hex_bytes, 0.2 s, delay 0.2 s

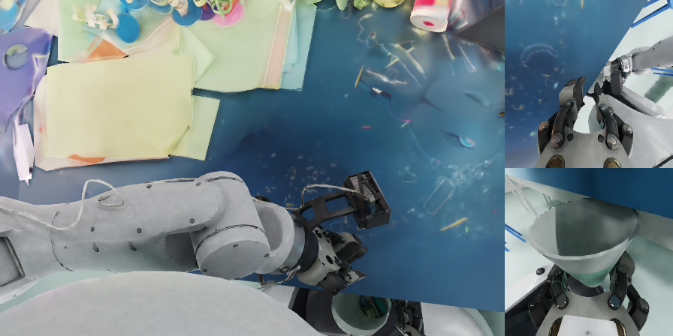R -147 975 -64, -65 21 73, 76 8 65, 80. L -135 805 -10, 41 89 -19, 44 -38 -82, 15. Camera 861, -32 93 16, 94 33 0

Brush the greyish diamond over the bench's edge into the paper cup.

7FA8597A67B480C8105AC7EA7B17AD7F27EE834DFE
